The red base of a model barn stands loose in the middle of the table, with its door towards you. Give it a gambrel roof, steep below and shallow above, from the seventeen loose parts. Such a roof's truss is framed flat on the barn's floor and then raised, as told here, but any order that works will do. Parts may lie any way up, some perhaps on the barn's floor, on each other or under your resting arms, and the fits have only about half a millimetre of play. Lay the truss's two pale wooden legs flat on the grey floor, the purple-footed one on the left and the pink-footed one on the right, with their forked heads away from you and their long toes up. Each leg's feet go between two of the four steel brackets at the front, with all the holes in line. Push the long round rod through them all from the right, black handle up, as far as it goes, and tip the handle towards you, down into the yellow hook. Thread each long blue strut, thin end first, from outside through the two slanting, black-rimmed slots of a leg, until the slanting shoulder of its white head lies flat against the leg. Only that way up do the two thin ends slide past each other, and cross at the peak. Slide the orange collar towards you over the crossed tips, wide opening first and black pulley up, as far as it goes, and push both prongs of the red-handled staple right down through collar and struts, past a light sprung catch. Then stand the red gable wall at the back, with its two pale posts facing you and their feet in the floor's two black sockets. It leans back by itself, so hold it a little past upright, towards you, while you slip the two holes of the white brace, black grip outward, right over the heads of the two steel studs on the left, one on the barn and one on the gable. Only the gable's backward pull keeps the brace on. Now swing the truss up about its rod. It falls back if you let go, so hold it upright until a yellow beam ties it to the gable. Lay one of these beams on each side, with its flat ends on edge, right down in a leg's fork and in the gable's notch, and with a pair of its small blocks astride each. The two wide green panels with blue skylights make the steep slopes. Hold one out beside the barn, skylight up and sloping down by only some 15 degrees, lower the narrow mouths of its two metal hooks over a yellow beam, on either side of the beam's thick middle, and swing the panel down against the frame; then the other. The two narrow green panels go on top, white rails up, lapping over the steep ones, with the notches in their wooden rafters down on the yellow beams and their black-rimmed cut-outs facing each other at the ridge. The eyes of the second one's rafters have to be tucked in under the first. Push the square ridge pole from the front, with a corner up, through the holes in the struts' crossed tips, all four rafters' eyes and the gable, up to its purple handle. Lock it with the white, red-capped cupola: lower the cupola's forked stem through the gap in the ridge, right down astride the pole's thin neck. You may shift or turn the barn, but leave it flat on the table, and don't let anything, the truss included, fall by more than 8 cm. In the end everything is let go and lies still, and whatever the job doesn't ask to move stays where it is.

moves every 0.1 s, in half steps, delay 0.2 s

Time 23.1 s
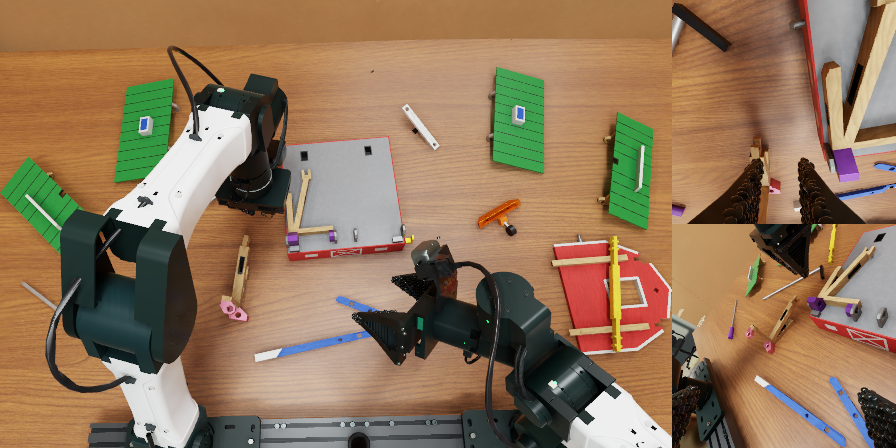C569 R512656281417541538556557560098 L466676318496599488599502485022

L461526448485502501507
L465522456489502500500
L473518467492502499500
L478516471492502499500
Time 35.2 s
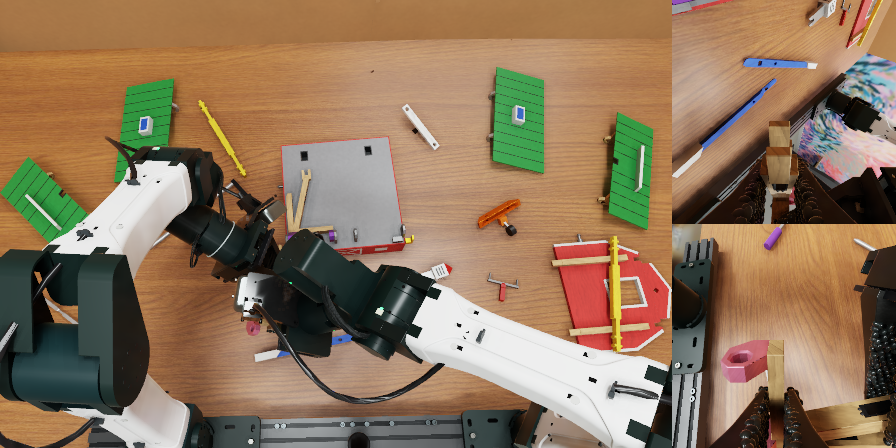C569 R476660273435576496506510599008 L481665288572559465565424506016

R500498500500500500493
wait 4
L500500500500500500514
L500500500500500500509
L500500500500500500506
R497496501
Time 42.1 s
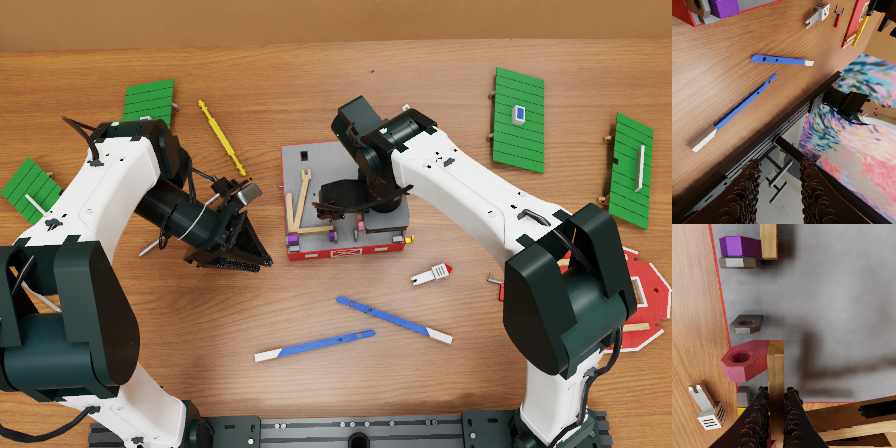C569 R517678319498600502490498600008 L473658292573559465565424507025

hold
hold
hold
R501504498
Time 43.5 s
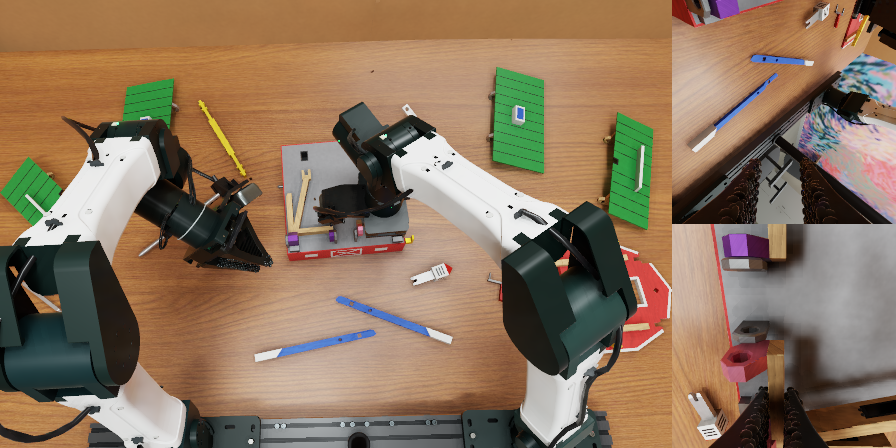C569 R516681318497600501490499600008 L473658292573559465565424507025

R497520497
R496522499
R496522499
R496518499
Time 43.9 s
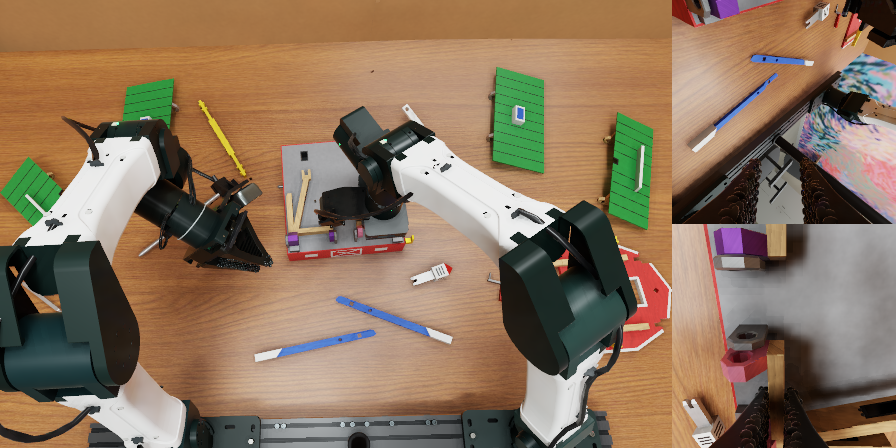C569 R516683318497600502490498599008 L473658292573559465565424507025

R497514497
R496510499
R496508499
R496508499
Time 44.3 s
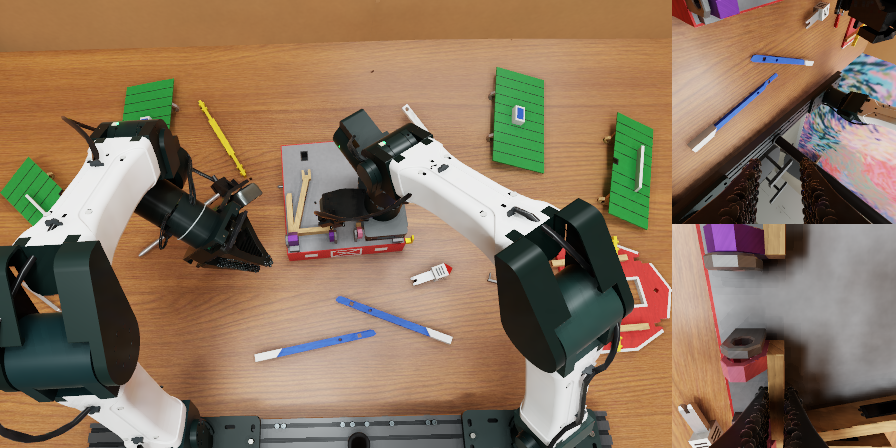C569 R516684318497600501490498600008 L473658292573559465565424507025

R496508499
R498506499
hold
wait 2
R500502500501500498515
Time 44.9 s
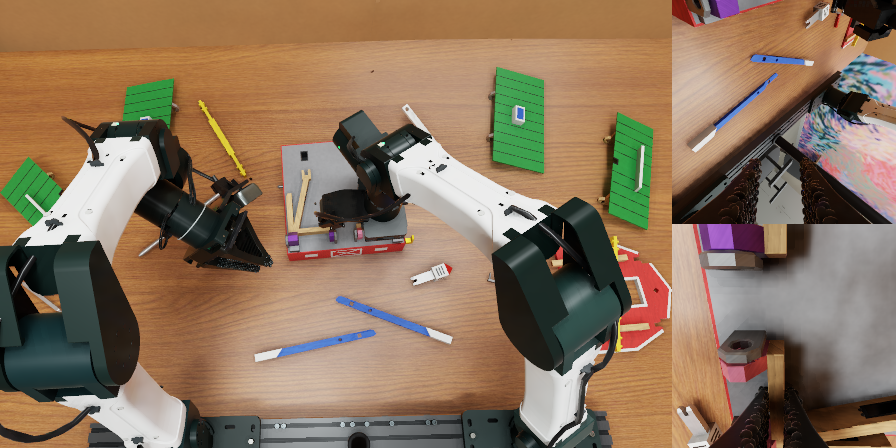C569 R516685318497600501490499600008 L473658292573559465565424507025

R500502500501500498515
R500502500501500498511
hold
hold
hold
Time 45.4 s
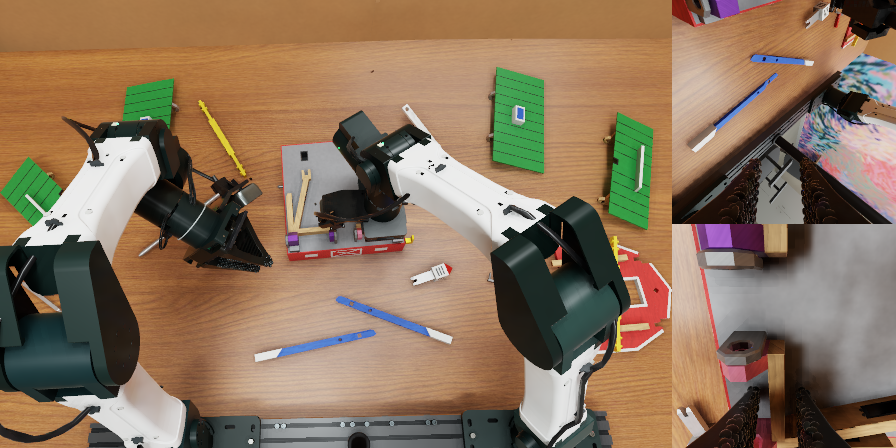C569 R517685318497600501491499600021 L473658292573559465565424507025

R497476501 L489512502509508503505
R497454501 L477524505516514508505
R497434503 L460540511527522514500
R494424506 L448550516532528518500
R494436506507500505500 L440554519534532523500
R492448510509500505500 L435554522536534523500
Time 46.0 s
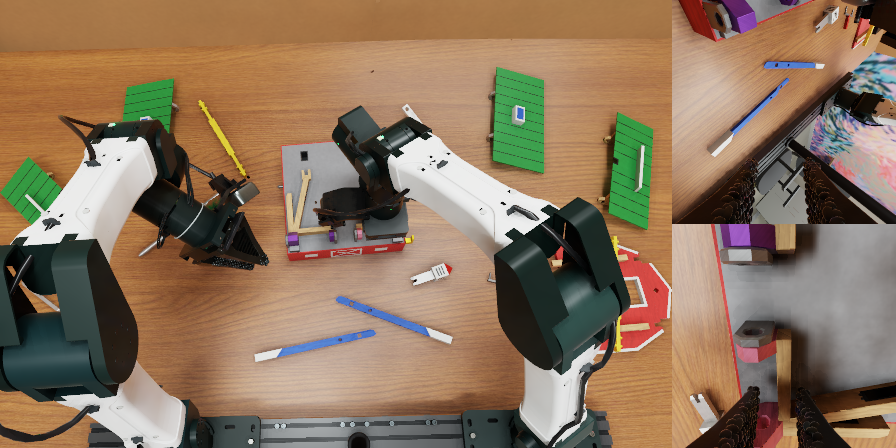C569 R517681317500600497491503600021 L469663295568566468569427495029

R493456508509500505500 L432550525536534525500
R493458508509498505500 L427550527535534527500
R494460506509498505500 L424548528534534529500
R493460508509498505500 L422546530532534530500
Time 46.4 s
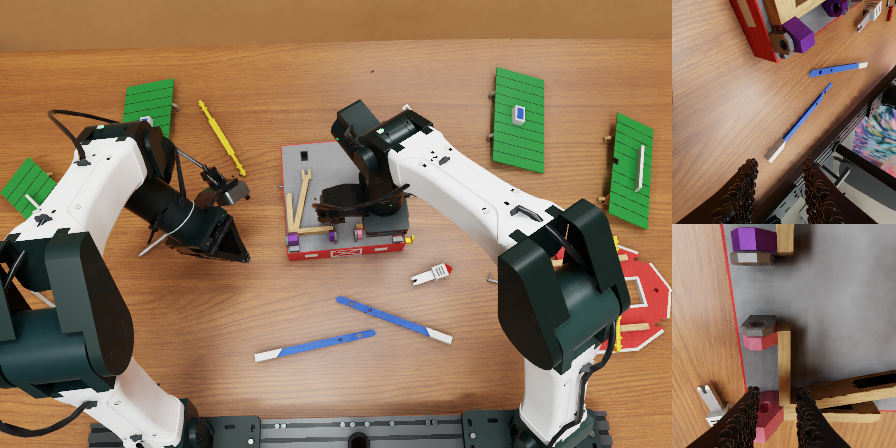C569 R517679317500600497491503600021 L459671300555579473574439472029

R494464506509498505500 L419542531529534531500
R496474505507500505500 L417540532529534533500
R497490501 L414536533527534537500
L411532535525534538500
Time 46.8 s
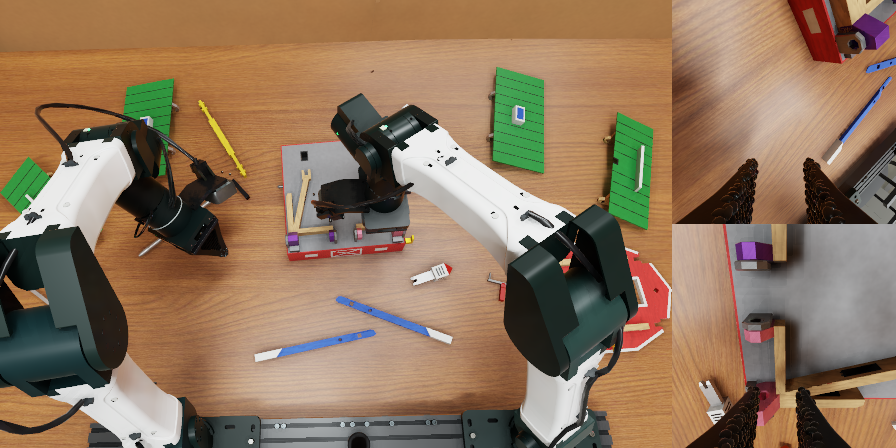C569 R516674318498600501491499600021 L448678305540590481576456453029

L436522520515526529500
L432520518513526528500
L430516524515524529500
L438514520512522527500
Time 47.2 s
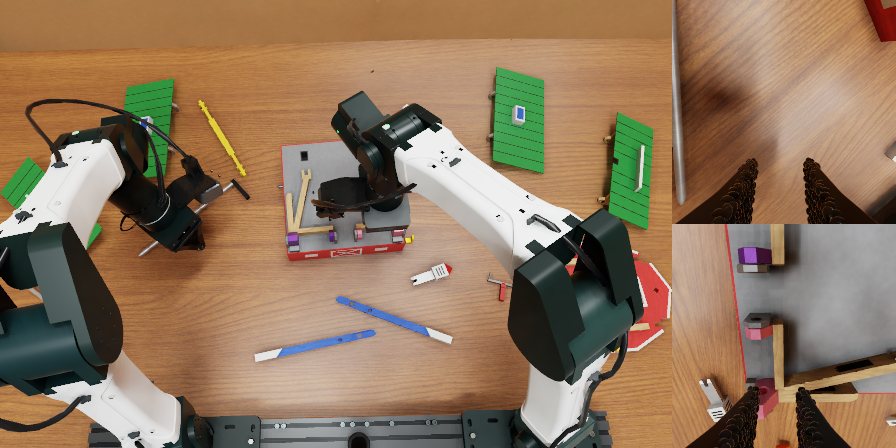C569 R516674318497600502490498600021 L437682310524596488575474439029

L443512516508520526500
L450510516507518524500
L452506517507514522500
L456504516506512519500
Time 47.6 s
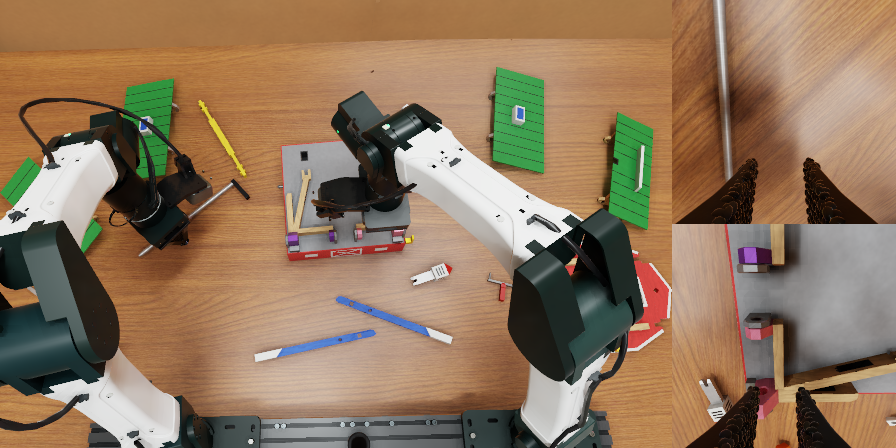C569 R516674318497600502490498600021 L429685313512599493572486432029

L463502515507510517500
L474500512504508512500
L477500511505508510500
L478500514506506508500
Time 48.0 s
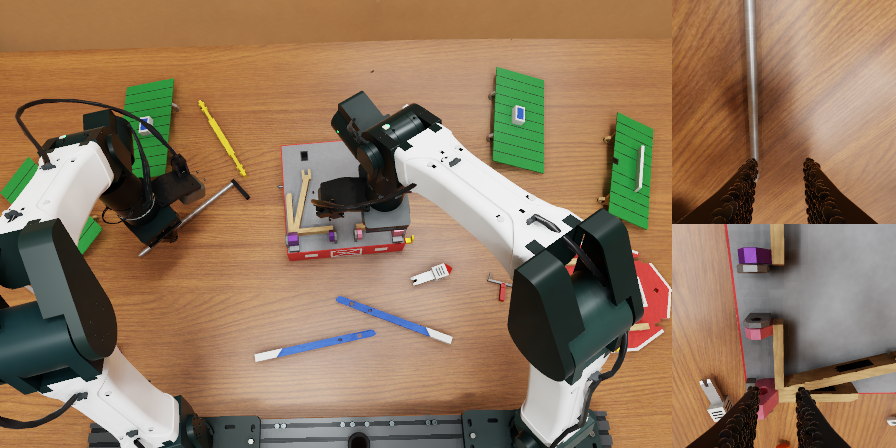C569 R516674318497600502491498600021 L425686315506600496570493429029

L476500515505506510500
L476500513505504510500
L478500514505504510500
L481498510504504508500
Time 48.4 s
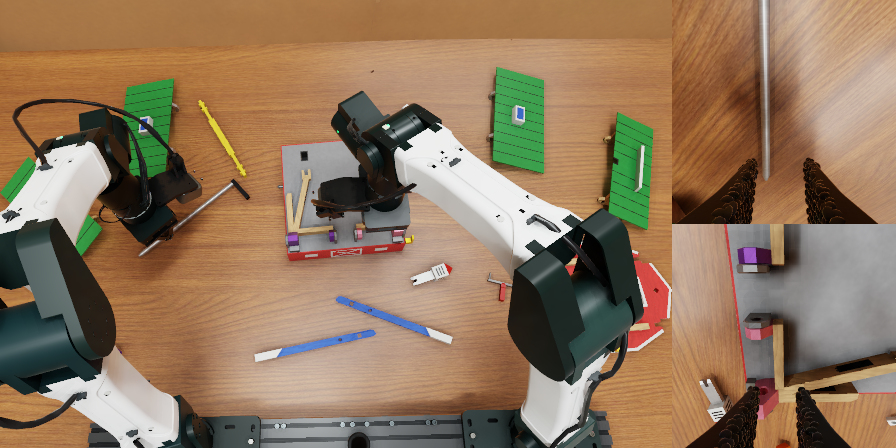C569 R516674318497600502491498600021 L423686317503600498569496428029

L487498508502504505500
L489498507502504505500
L489498507502502505500
L491498507502502505500
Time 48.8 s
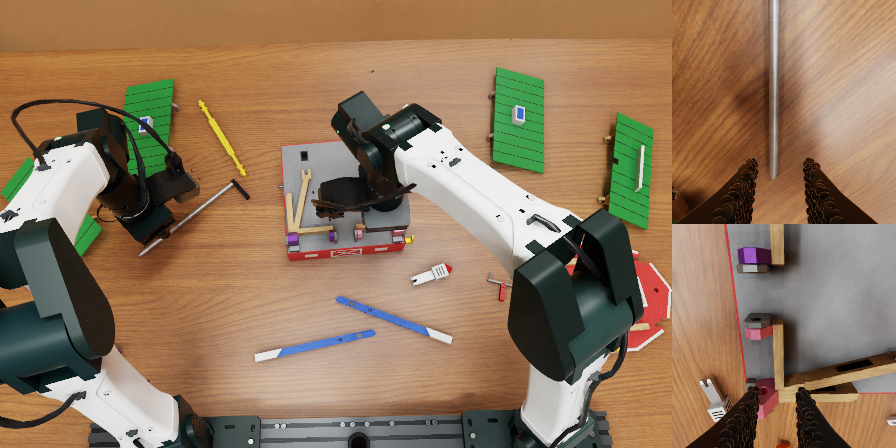C569 R516674318497600502491498600021 L421686317502600499569497428029

L491498507502502505500
L492498506
L494498504
L497498503
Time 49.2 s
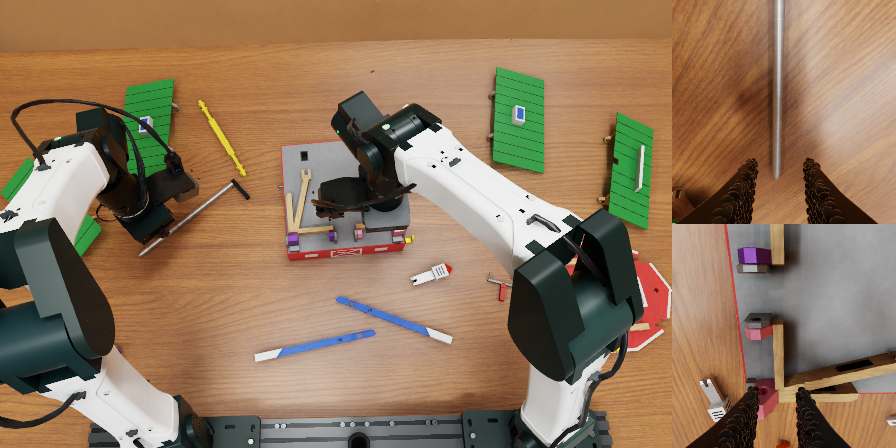C569 R516674318497600502491498600021 L421686318501600499569499427029

L499498504
hold
hold
hold
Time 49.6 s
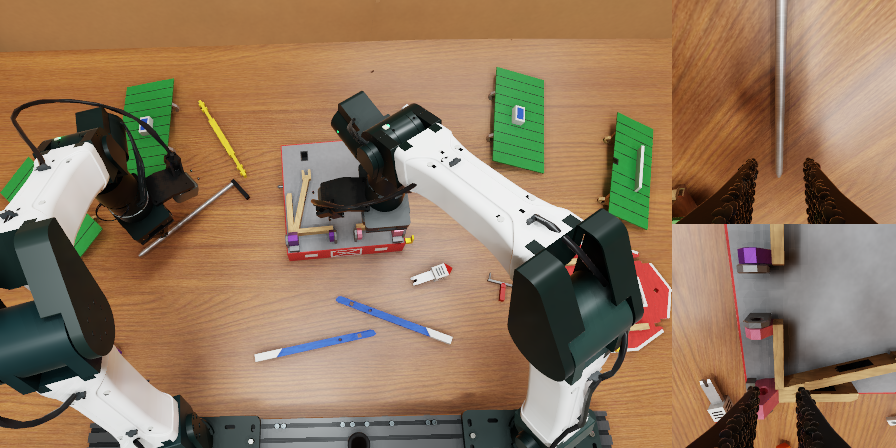C569 R516674318497600501491498600021 L420686318500600499568500427029

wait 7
L506514508500502500500
L510526514500504500500
L511526510
L511526504
L511522504
L511526500
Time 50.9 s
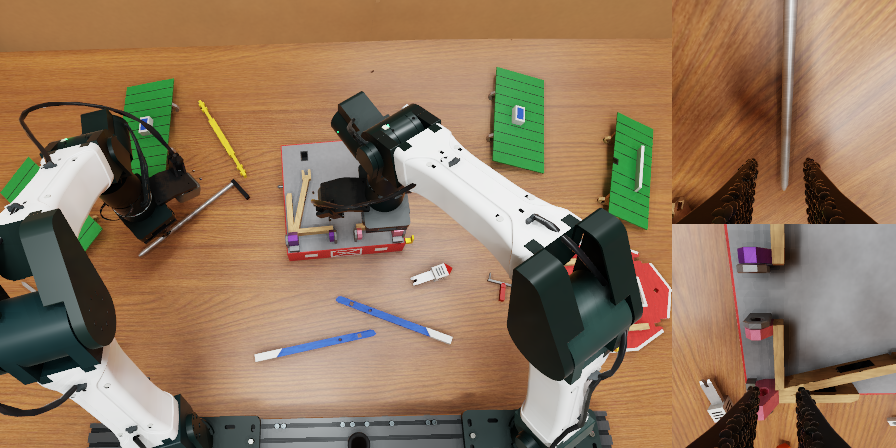C569 R516674318497600501491498600021 L420690320500600501568501427029

L513524494494504498500
L512524489494504498500
L512524489
L512524491
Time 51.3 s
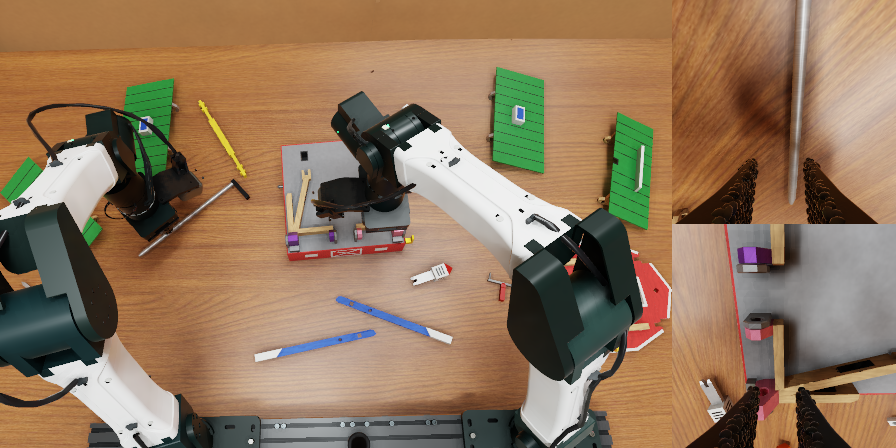C569 R516674318497600501491498600021 L420693322499600501568501426029

L514528486494502498500
L512526483494502498500
L514522479492502497500
L514516479492502497500
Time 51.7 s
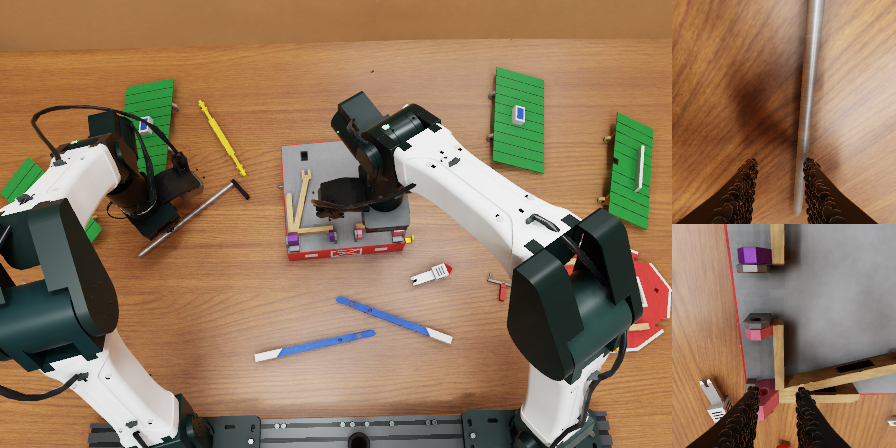C569 R516674318497600501491498600021 L420694323499600503568503426029

L514516479492502497500
L513514481492502497500
L515514482492502497500
L513514481492502497500
L513514481494502498500
L512514483494502498500
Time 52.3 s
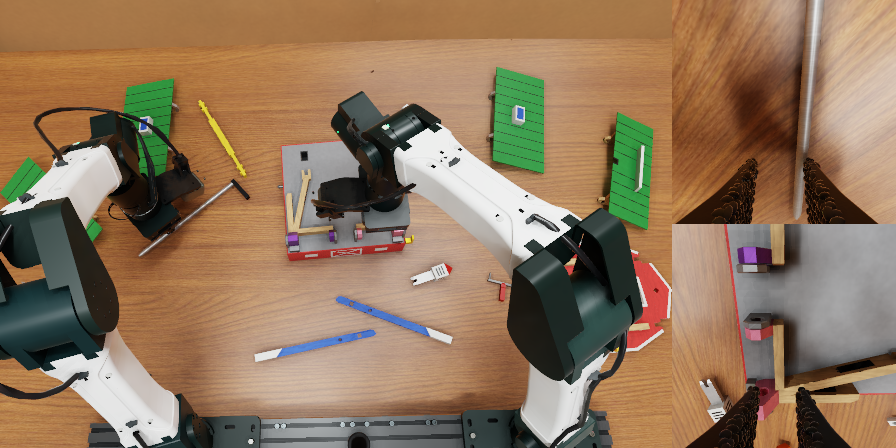C569 R516674318497600501491498600021 L420695322499600502567503426029

L512492483494502498500
L512468485495502496500
L511450487
L503428503503500499500
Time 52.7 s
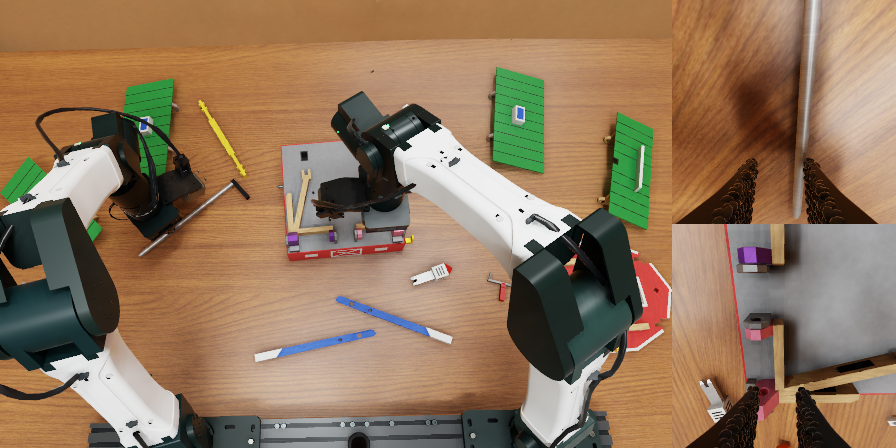C569 R516674318497600501491498600021 L421695320499600498567499426029

L500430519510500501500
L494436536518500502500
L495450532518500502500
L495456526515500501500
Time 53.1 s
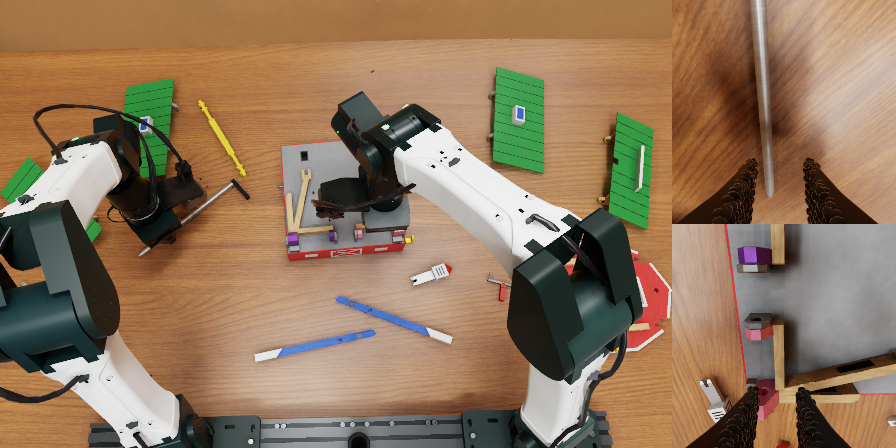C569 R516674318497600501491498600021 L422691317501600493567495426029

L496458524515500501500
L495458526515500501500
L496462522512500502500
L497476514508500501500
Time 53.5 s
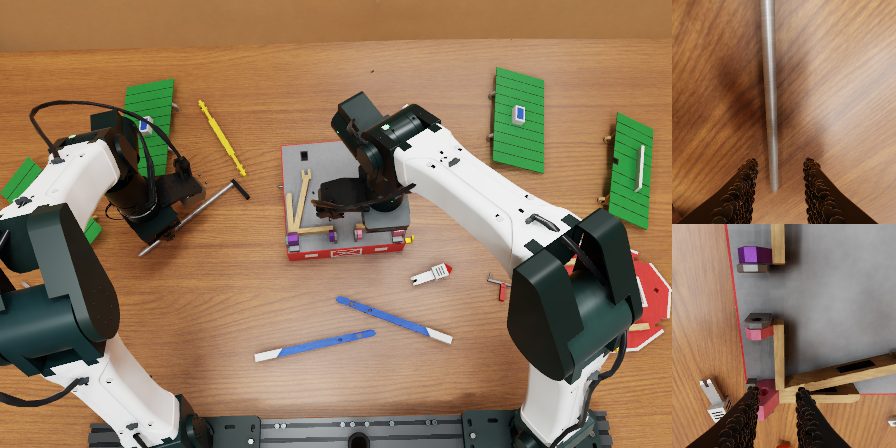C569 R516674318498600501491498600021 L422689319500600496567497426029

L501492504
hold
hold
hold
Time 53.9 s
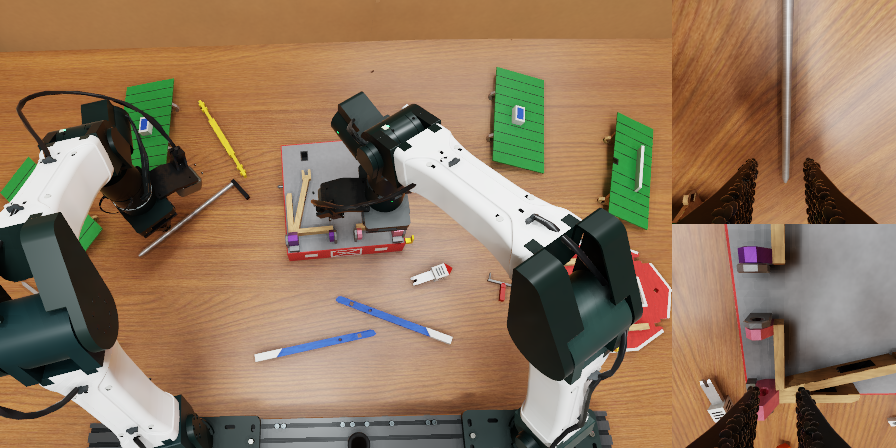C569 R516674318498600501491498600021 L421686320500600500567500426029

L501510498502500501500
L501518498506498502500
L504526495506498502500
L507532486503498503500
L508534484
L508534484
